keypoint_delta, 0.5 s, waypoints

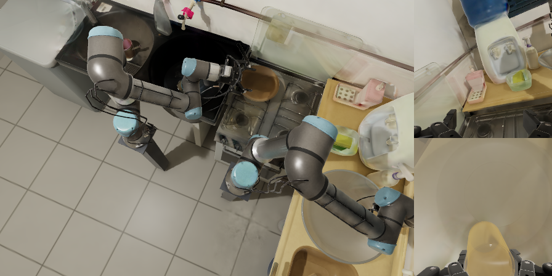R 750 1186 -4, 0 100 0, -18 0 98, 59. L 210 1016 585, 96 28 -5, -16 37 -91, 88. Camera 1369, 0 96 29, 100 0 0

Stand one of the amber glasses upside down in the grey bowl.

R500502501505499470495501526 L500500500499500501499501501
